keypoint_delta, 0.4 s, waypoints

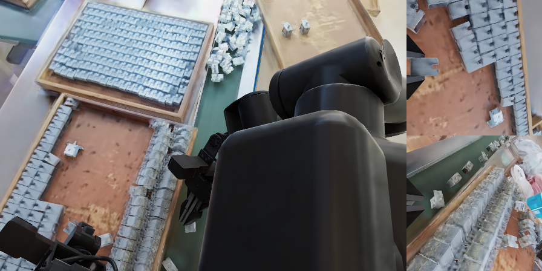R -38 723 113, -45 60 -66, -60 35 72, 6. L -269 663 69, -34 84 43, 55 -19 81, 21. Camera 830, 0 91 42, 100 0 0

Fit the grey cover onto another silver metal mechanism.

R496482517503488490510487480 L505504487498494504518487540
